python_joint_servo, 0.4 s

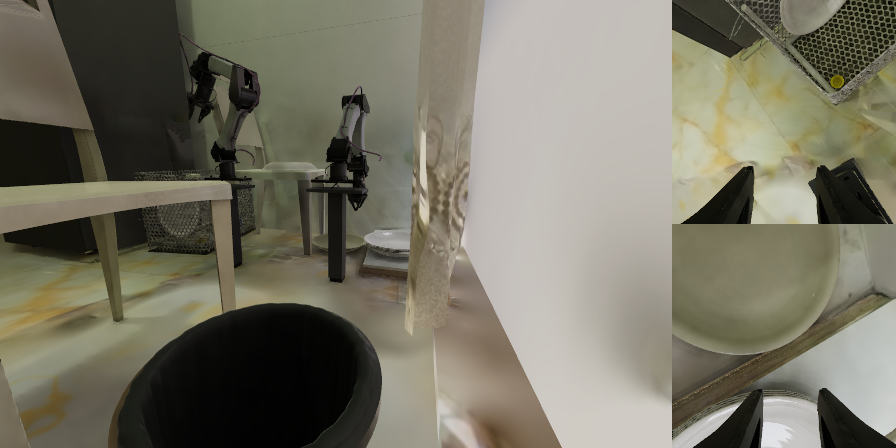R joints -3 130 42 21 -7 -74, 352 -244 230, 39 11 -91, 89 -31 34, 30. L joints 71 50 73 -82 -8 20, 32 423 644, 2 54 -84, 81 -50 -30, 32. Camera -973 -550 456, 93 30 -23, 30 -95 0
right.servo_j([-0.054, 2.275, 0.735, 0.368, -0.130, -1.300])
right.gripper.move(0.030)
left.servo_j([1.246, 0.864, 1.277, -1.433, -0.146, 0.354])
left.gripper.move(0.032)

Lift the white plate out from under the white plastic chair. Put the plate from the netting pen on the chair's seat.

right.servo_j([-0.019, 2.474, 0.681, 0.675, -0.154, -1.468])
left.servo_j([1.305, 1.053, 1.279, -1.253, -0.129, 0.495])
